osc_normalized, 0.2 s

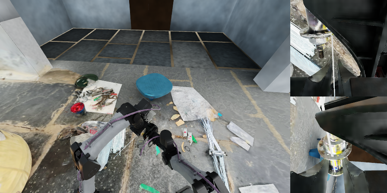R 356 -45 220, 65 75 -11, 8 7 99, 22. L 285 -2 230, 21 -19 -96, -67 -74 0, 9. Camera -44 -53 876, 70 2 -71, 3 -100 0

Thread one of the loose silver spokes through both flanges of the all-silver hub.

[0.000, 0.000, 0.000, 0.000, 0.000, 0.000, 1.00, -0.123, 0.109, 0.000, -0.005, -0.014, 0.000, 0.80]
